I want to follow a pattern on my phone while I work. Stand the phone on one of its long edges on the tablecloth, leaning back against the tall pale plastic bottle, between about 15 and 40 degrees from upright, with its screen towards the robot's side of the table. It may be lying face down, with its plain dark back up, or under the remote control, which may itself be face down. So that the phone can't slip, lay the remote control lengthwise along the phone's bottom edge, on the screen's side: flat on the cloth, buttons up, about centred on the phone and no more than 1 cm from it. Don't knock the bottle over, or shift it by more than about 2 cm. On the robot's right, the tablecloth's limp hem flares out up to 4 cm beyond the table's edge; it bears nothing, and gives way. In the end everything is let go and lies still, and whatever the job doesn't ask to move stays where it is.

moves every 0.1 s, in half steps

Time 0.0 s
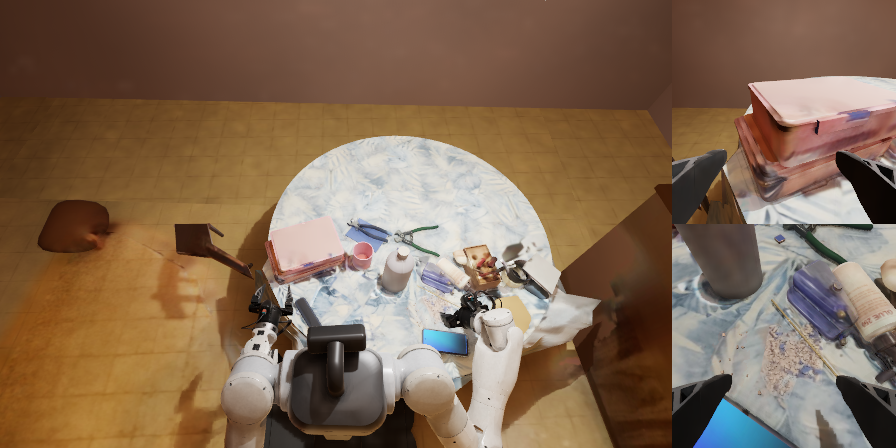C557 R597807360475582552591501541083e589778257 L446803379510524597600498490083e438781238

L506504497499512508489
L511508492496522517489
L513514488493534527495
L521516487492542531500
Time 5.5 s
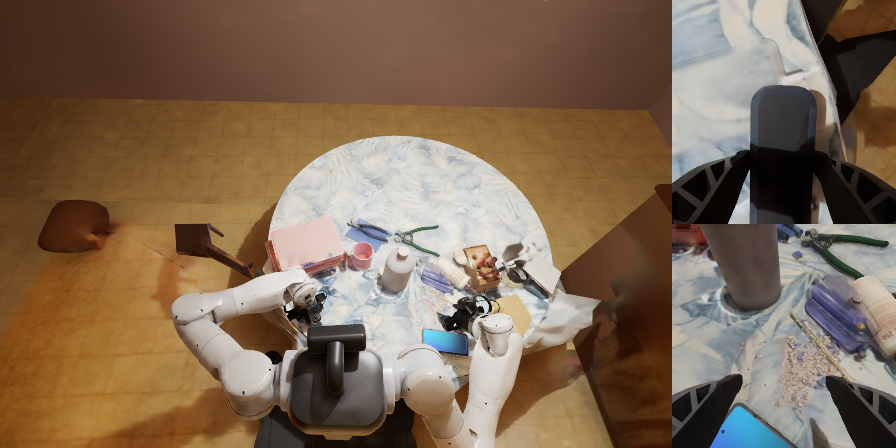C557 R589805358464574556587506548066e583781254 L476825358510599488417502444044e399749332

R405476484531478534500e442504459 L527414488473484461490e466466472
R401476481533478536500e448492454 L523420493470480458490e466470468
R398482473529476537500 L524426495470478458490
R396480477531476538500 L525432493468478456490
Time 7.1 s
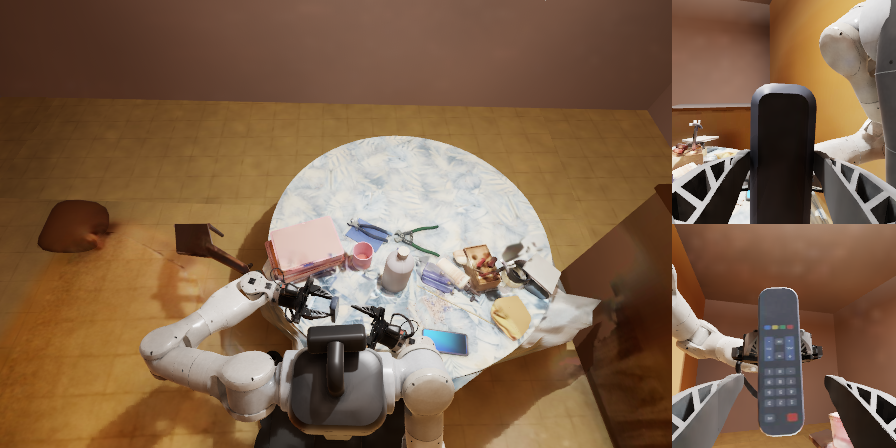C557 R507783345413458527529501596065e558788252 L498771348596492472472501404044e386751309

R490494497 L501498494
hold
hold
hold
R477490507502500498500
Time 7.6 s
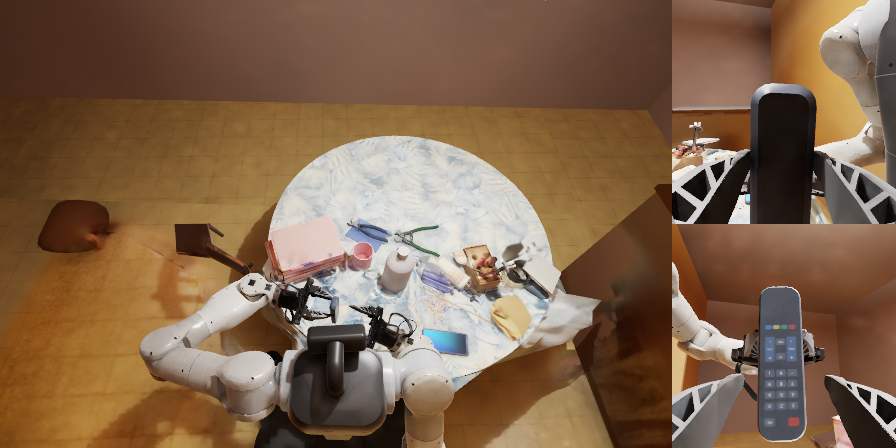C557 R506783345413459526529500596065e558789253 L498771347596491472472501404044e386751308

R455480514503500496500
R451472512e522504511
R455476512e532504512
R472488502502496498467
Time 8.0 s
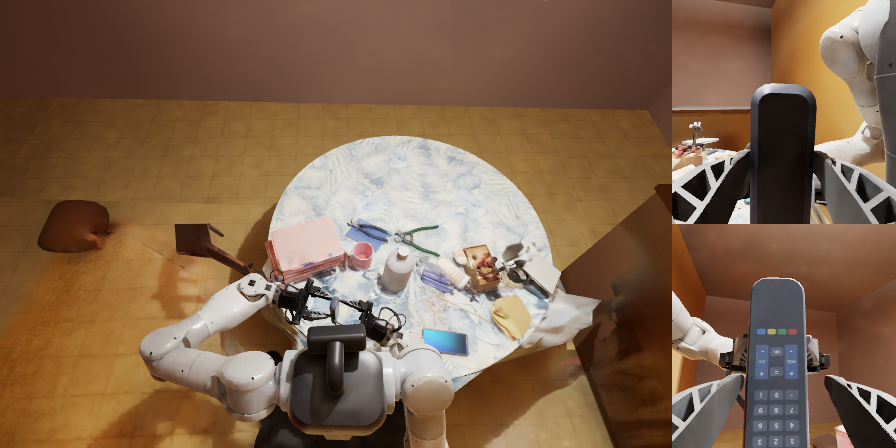C557 R497779348412460526529498596059e560789254 L498771347596491472472501404044e386751308

R492494499502498500467
R500498500500500500480
R500498500500500500488
R500500500500500500488
R500500500500500500488
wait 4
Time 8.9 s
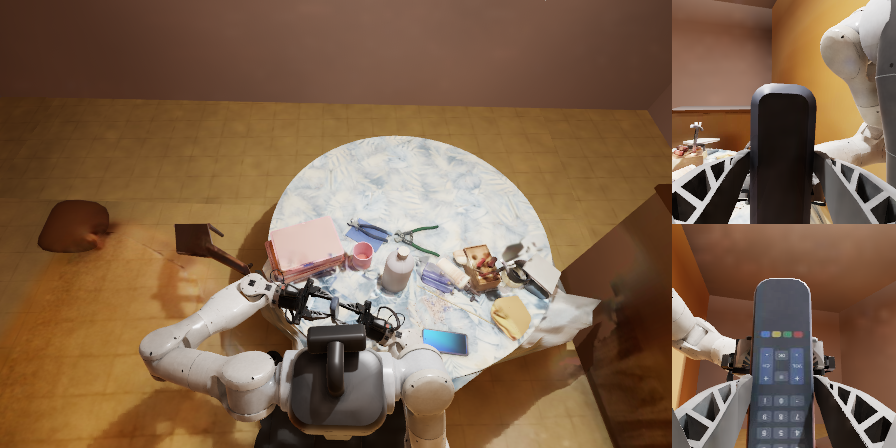C557 R497778348412460525528498596044e561789255 L498771347596491472472501404044e386751308

L500500500500502500521
L500500500500502500521
L503500504500498502514
L501502504
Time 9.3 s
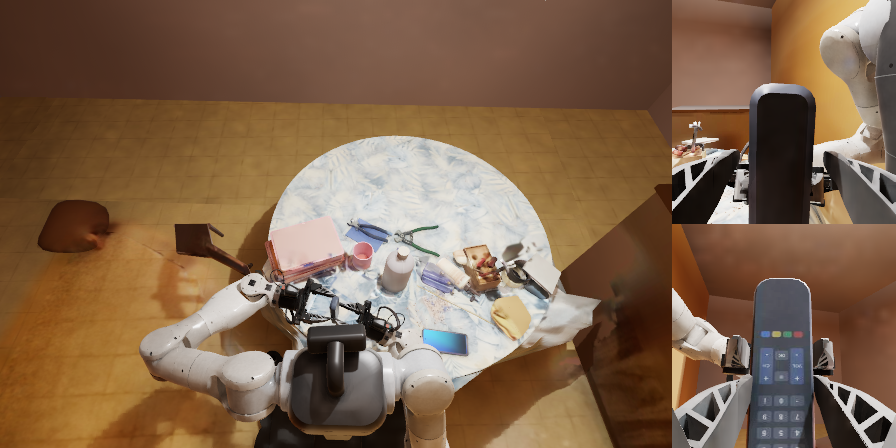C557 R497778348412460525528498596044e561789255 L498771347596491472472500404064e386751308

hold
hold
hold
L477502507
L453504514
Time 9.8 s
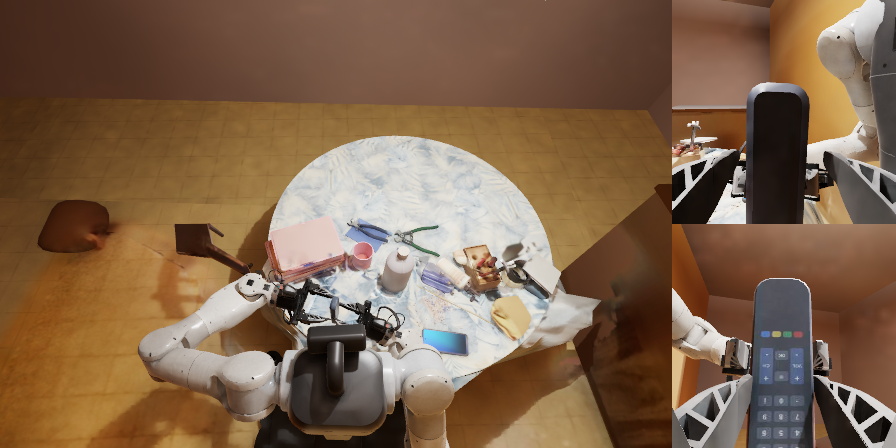C557 R497778348412460525528498596044e562789255 L495771347595491471471500404064e385750307

R517510508498498488490 L432494523
R536522513497496474490e569494517 L420482523
R557534521497492460490e597488530 L432478517
R567542521496490452490 L449480511
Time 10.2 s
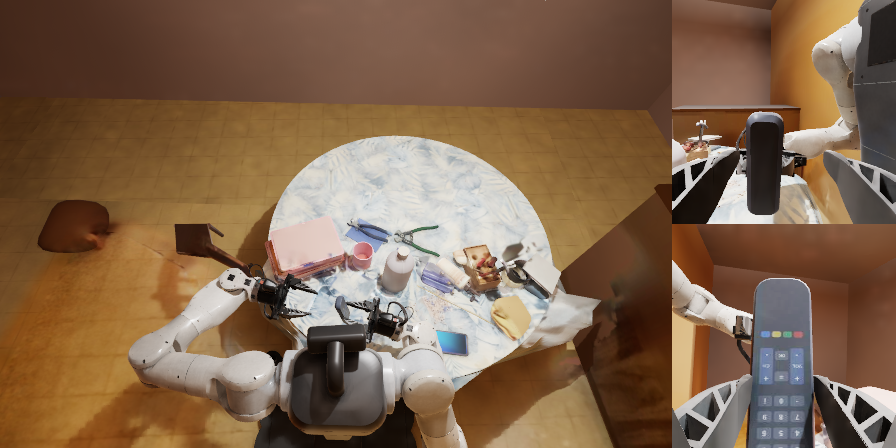C557 R503783350405477522524497597044e573788258 L482769350596491472472500404064e383746303

R576544526497490448490 L474486505
R578546528497490446490 L493496505
R579544530499490446490e600458555
R579546530497490448490e600446557
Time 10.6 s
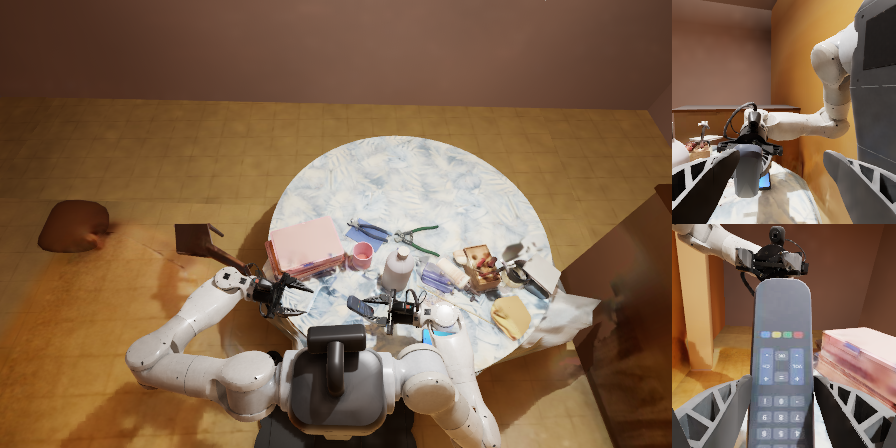C557 R521794356403520514512492599044e594781269 L479767351596492472472500404064e382745302

R581550530495490446490
R583550530495490446490
R581548530497490446490
R581552530497490446490e567420566
